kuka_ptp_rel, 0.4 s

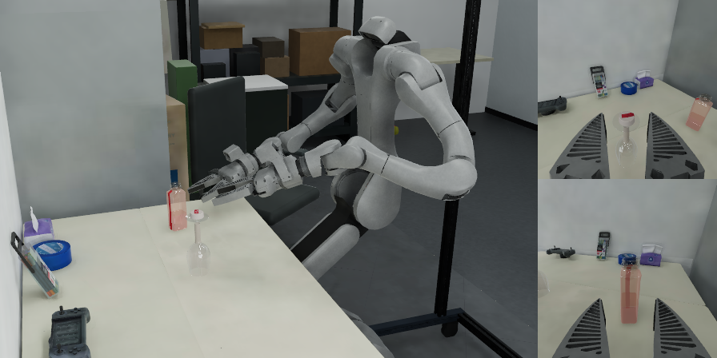R joints -123 -44 0 -109 36 6 1, 502 -286 107, 92 26 -30, 27 -96 0, 86. L joints 103 44 8 -143 -47 39 19, 524 90 245, 84 -39 -37, -42 -91 0, 74. Camera 947 1693 898, -31 -89 -34, -94 33 0

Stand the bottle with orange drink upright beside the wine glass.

R: PTP_REL {A1 0.05, A2 -0.04, A3 -0.02, A4 0.16, A5 0.05, A6 0.12, A7 0.04}
R: GRIP(87.6)
L: PTP_REL {A1 -0.05, A2 -0.02, A3 0.00, A4 0.15, A5 -0.12, A6 0.07, A7 0.03}
L: GRIP(76.1)
